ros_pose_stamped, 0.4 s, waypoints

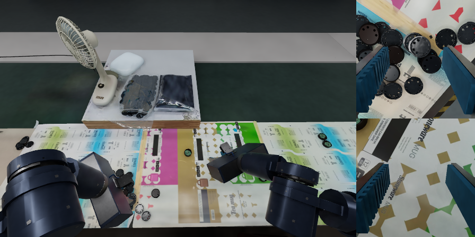R 519 -54 55, 46 23 -86, 45 -90 0, 44. L 390 249 88, 8 -11 -99, -82 -57 0, 43. Camera 291 95 610, 59 -1 -81, -1 -100 1
right_pose: {position: {x: 0.5194, y: -0.0540, z: 0.0550}, orientation: {x: -0.939, y: -0.220, z: -0.257, w: 0.061}}
right_gripper: {position: 0.0442}
left_pose: {position: {x: 0.3905, y: 0.2487, z: 0.0877}, orientation: {x: 0.885, y: -0.460, z: 0.063, w: 0.032}}
left_gripper: {position: 0.0428}

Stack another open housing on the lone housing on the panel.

right_pose: {position: {x: 0.5508, y: 0.0465, z: 0.0497}, orientation: {x: -0.931, y: -0.209, z: -0.292, w: 0.067}}
right_gripper: {position: 0.0444}
left_pose: {position: {x: 0.3906, y: 0.2489, z: 0.0877}, orientation: {x: 0.885, y: -0.460, z: 0.063, w: 0.032}}
left_gripper: {position: 0.0425}
